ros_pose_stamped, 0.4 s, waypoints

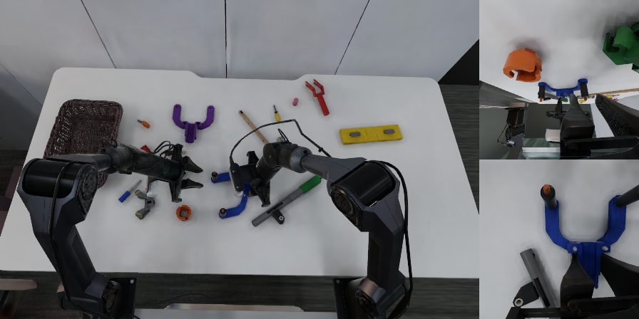R 295 -41 21, -7 26 -96, 97 24 0, 36. L 310 112 62, 3 -70 -71, 100 4 0, 39. Camera -9 15 903, 41 -3 -91, -1 -100 3
right_pose: {position: {x: 0.2946, y: -0.0414, z: 0.0212}, orientation: {x: -0.612, y: -0.779, z: -0.083, w: 0.108}}
right_gripper: {position: 0.0358}
left_pose: {position: {x: 0.3102, y: 0.1119, z: 0.0623}, orientation: {x: 0.639, y: 0.668, z: -0.263, w: 0.275}}
left_gripper: {position: 0.0391}

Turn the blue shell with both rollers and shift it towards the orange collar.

right_pose: {position: {x: 0.2961, y: -0.0407, z: 0.0217}, orientation: {x: -0.612, y: -0.779, z: -0.085, w: 0.103}}
right_gripper: {position: 0.0570}
left_pose: {position: {x: 0.3108, y: 0.1119, z: 0.0619}, orientation: {x: 0.637, y: 0.668, z: -0.267, w: 0.277}}
left_gripper: {position: 0.0393}
